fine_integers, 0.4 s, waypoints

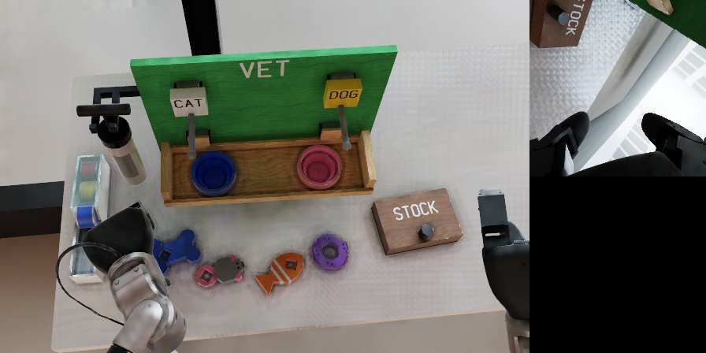R 266 -235 185, 89 -17 -43, 46 49 74, 50, tips -14 52 130, -15 112 127, -47 42 59. L 308 184 28, 6 -23 -97, 97 25 0, 71, tips 13 43 126, 13 124 134, 45 42 55. Camera 51 56 776, 43 -4 -90, -10 -100 0
26605,-23529,18486,11202,17244,4924,5007,-1379,5203,12995,-1537,11152,12742,-4749,4207,5920,30826,18429,2750,18011,23281,-2168,7077,1322,4257,12579,1294,12440,13404,4510,4180,5550

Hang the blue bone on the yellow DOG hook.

26618,-23539,18469,11195,17256,4923,4834,-1375,5223,12994,-1525,11106,12738,-4747,4208,5908,30846,18337,1205,17976,23319,-2163,7701,1300,4334,12586,1277,12354,13405,4509,4180,5547
